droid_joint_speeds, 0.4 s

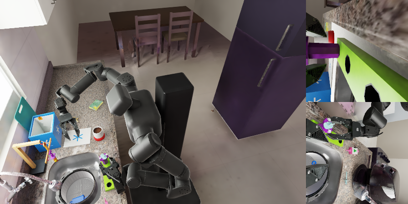R joints -86 -65 95 -100 -61 -4 67, 398 -86 229, -27 86 -43, 96 29 0, 44. L joints 39 19 -5 -148 166 -27 61, 235 32 63, 30 -83 -48, 94 34 1, 55. Camera 96 690 1164, -19 -70 -69, -96 26 0

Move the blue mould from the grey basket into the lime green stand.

[0.00, 0.00, 0.00, 0.00, 0.00, 0.00, 0.00, 0.59, 0.10, -0.08, 0.19, -0.08, -0.01, 0.08, 0.16, 0.49]
